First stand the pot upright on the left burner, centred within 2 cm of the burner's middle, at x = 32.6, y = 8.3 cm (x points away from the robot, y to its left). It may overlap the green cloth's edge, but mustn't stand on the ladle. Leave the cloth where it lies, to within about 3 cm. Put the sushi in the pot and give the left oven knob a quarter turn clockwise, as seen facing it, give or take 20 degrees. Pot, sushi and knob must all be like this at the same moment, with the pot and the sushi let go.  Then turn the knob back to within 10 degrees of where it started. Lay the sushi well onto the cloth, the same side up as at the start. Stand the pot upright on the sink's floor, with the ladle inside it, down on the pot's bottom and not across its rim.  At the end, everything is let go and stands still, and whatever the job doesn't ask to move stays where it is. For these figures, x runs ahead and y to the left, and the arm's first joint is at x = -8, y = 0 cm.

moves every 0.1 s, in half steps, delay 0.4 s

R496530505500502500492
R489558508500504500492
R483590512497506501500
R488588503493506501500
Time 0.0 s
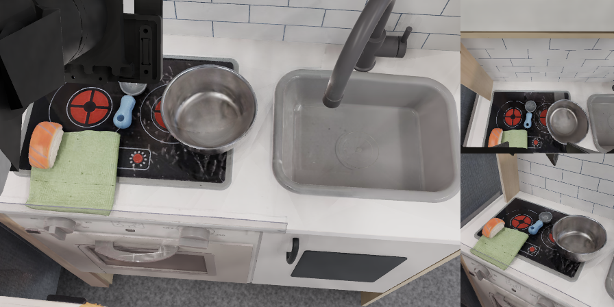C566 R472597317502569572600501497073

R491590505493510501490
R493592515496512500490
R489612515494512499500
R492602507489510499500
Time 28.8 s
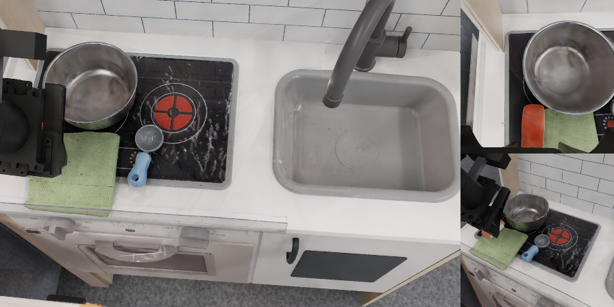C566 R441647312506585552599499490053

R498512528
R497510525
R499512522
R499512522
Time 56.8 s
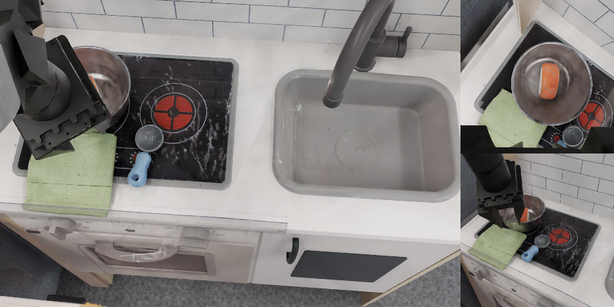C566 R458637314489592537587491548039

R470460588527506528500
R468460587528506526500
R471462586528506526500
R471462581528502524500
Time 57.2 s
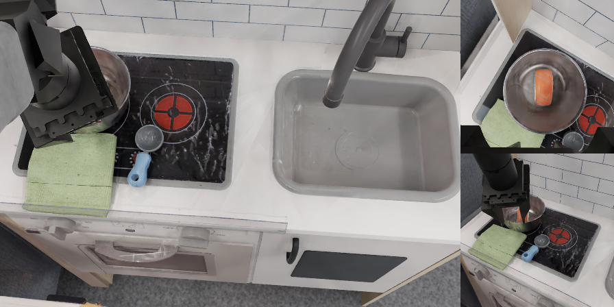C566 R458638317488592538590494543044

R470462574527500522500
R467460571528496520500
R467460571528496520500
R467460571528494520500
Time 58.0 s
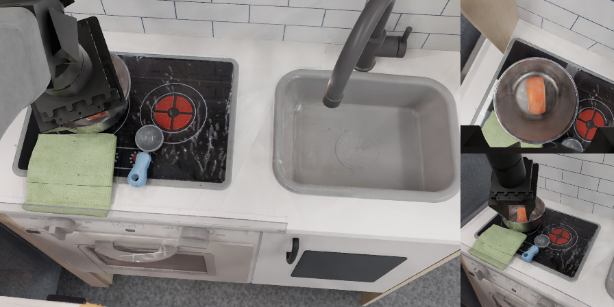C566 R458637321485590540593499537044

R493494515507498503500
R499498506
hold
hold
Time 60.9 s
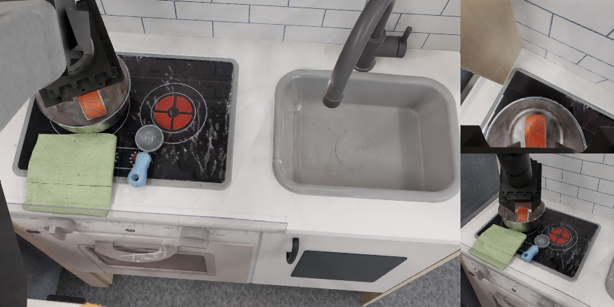C566 R454645334477585547591501541044

R491536500498494504500
R491536496496494503500
R492528494496494503500
R491520496499494502500
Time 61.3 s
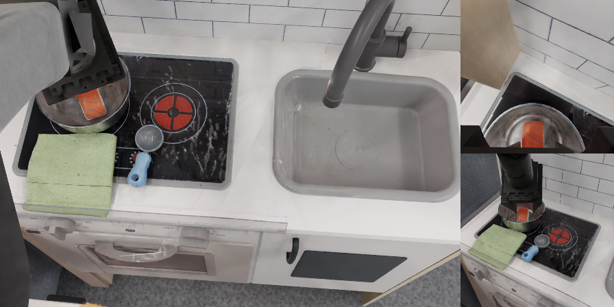C566 R453646336477584549591500542044

R493516497
R492516494499494502500
R492516494497494501500
R494514495
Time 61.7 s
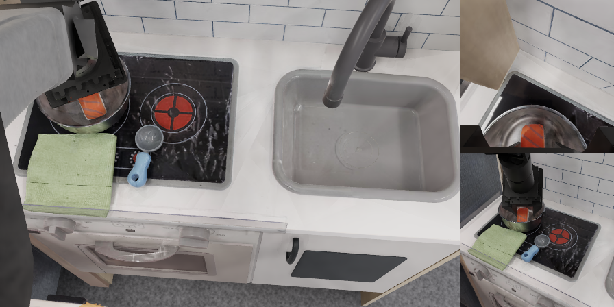C566 R453648336477584549591501542044

R495510497
R495504497
hold
hold
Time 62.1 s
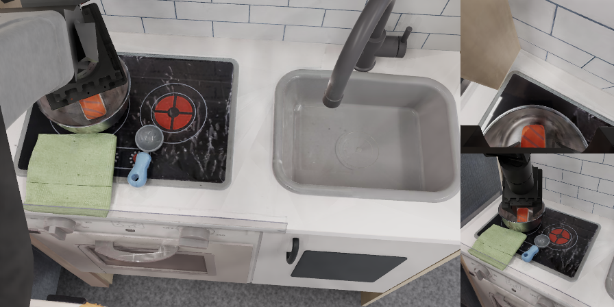C566 R453650336476584548590501543044

hold
hold
hold
hold
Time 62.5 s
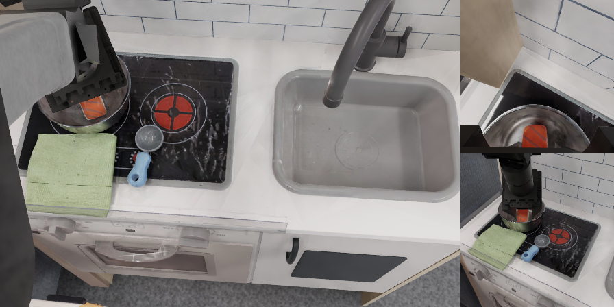C566 R453651335475584548590502544044

hold
R503500499500502500474
R501500498500502500474
R502500501500502500485
R502500501500502500493
R502500501500502500493
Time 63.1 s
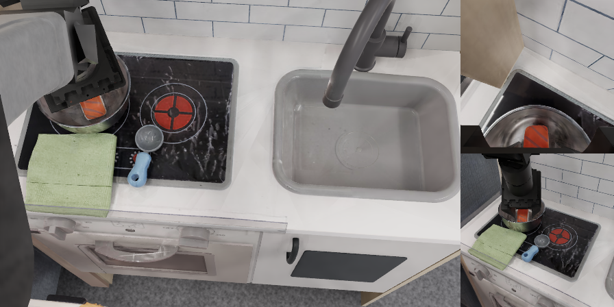C566 R452651335475584547590502544033

R502498501500502500493
R501470498
R502440496500504500490
R501410494500516500490
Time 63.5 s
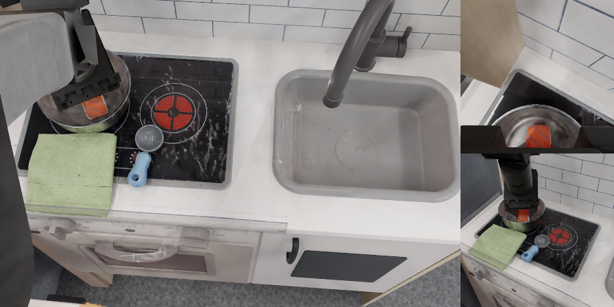C566 R452651335475584547589502545025

R501382494502526501490
R497374479506532501504
R496382456509534500500
R498408437503532499500
R500452414496532498500
R503488398492532498490
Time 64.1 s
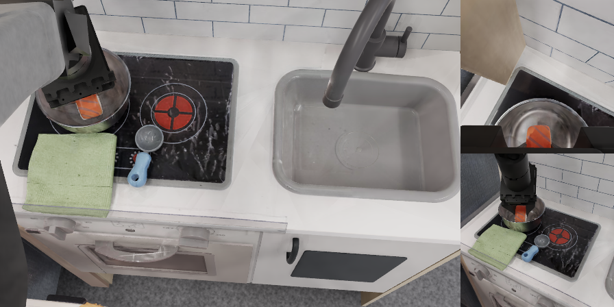C566 R451642333477585548592503539025

R504506387490534498490
R506498421494526499504
R506506445500528500500
R506522459503532499500
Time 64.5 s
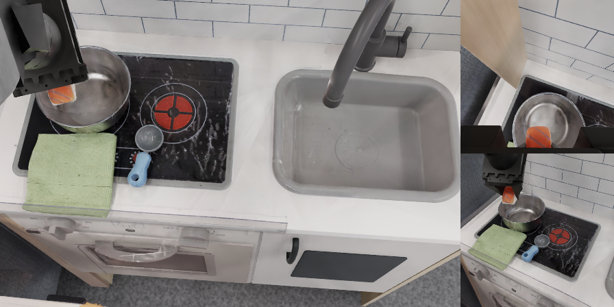C566 R449632325483583554596502527025

R504532458503530499500
R503530479506530501490
R505518509513528501490
R503510526517528501504
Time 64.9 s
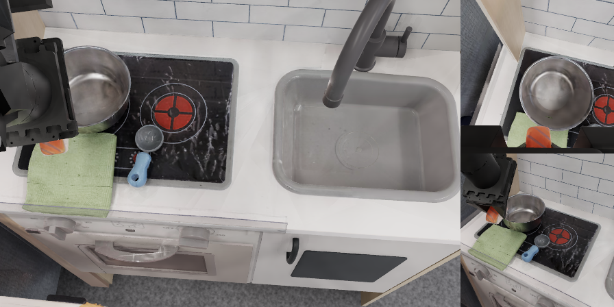C566 R449637312490585551599502517025

R503510528515524500500
R501514521511520501500
R504512515507516499500
R504510511506512501490
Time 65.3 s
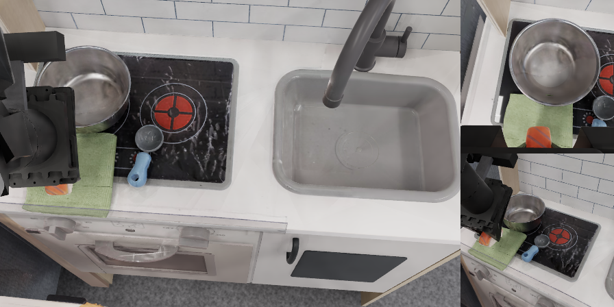C566 R449644307496587550600501506025

R503508512506510501490
R502512510504508500504
R502516510503508499500
R503516508503508499500
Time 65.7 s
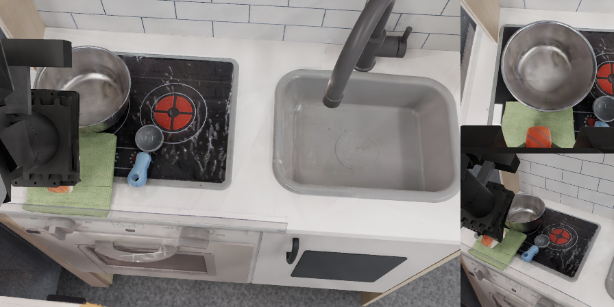C566 R449646308500585552600501500025

R503508508504506500500
R503502508504506500490
R503498508504506500490
R502496510504504500504
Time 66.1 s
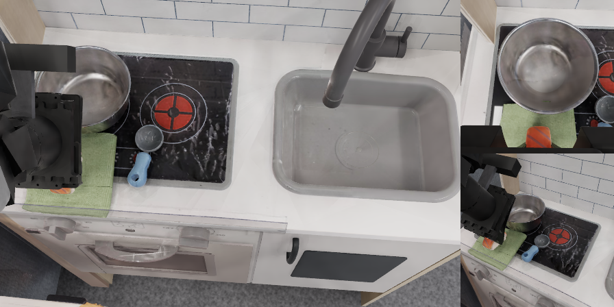C566 R449649308500585553600501498025

R503496508
R504498506
R503498504
R503498504501504498490
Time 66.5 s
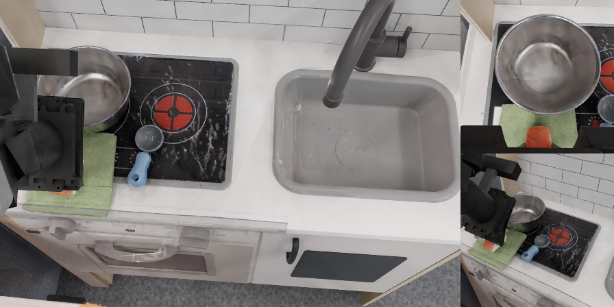C566 R449650309500585553600501498025

hold
R502500501500502500504
hold
hold
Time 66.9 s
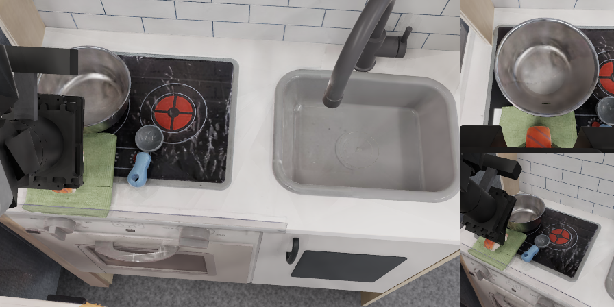C566 R449650309502584554600501496025

R497498501500500500524
R497498501500500500523
R499498502500500500517
R500498500
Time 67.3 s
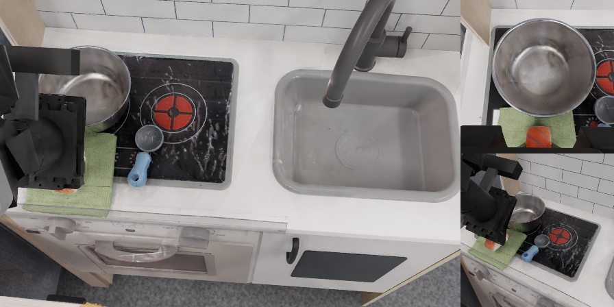C566 R449650309502584554600501495025

hold
hold
hold
R500460496
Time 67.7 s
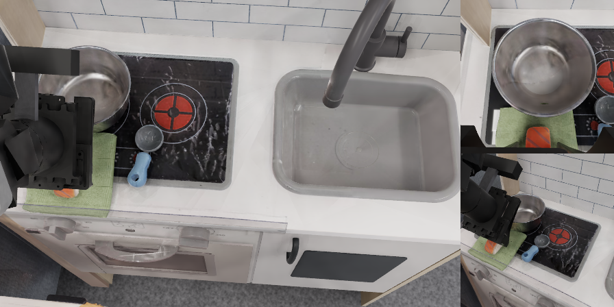C566 R449650309502584554600501495049

R500420491
R529416485503504499495
R555420486506508501495
R573452477504510500500
R577484467496510498500
R559504463495504497500
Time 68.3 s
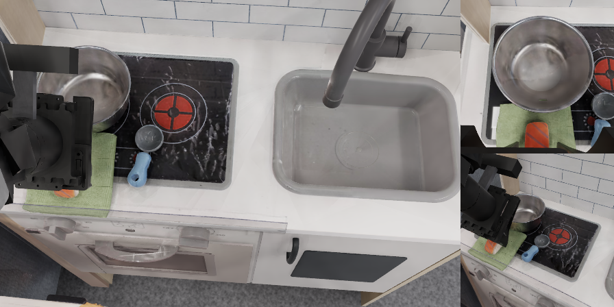C566 R450642309502583556600501494043

R545514461492498498500
R536514466494496499500
R527506475
R521502479499494502500
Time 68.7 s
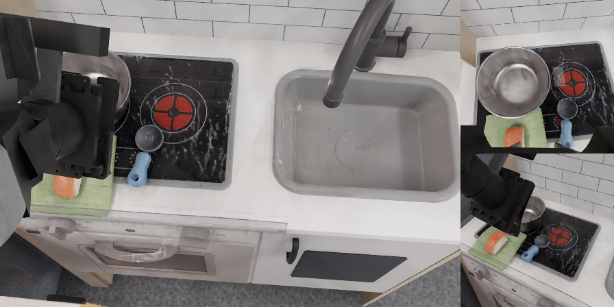C566 R461637309509581558599501484042

R517500483502494501500
R516500485
R516498490504496502500
R516496494505496503500
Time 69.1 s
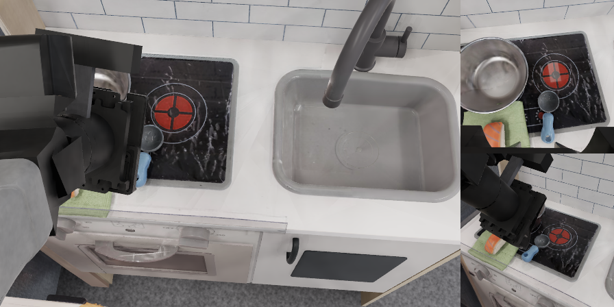C566 R467640306511583555598499482042

R511494496505496503500
R505494498506494501500
R501492498506492501500
R498492499506492501500
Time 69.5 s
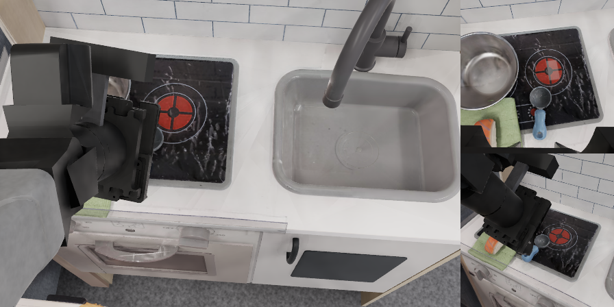C566 R470641304511583554598499481042

R498492499505494503500
R500492500505494503500
R500492500505494503500
R500496500
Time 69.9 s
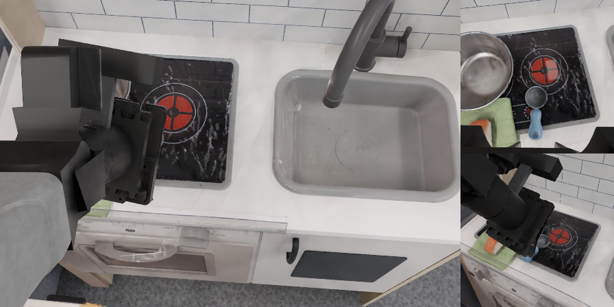C566 R471641304511583554598499481042

hold
hold
hold
hold
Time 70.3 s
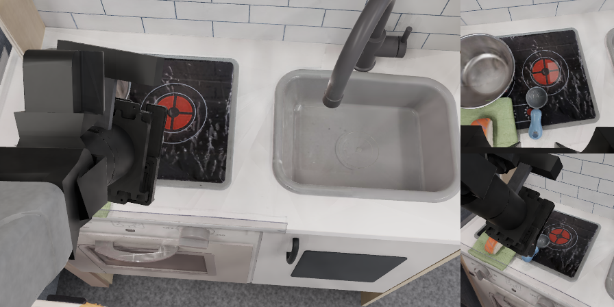C566 R471640304509582556599501483042

hold
R504512515498504499500
R504522529
R506530538
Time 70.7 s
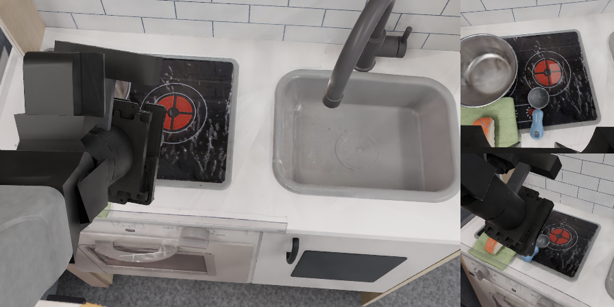C566 R470640304508582557599501484042

R504522533
R504512533
R505506536507504499500
R504510535505504498500
R504514529
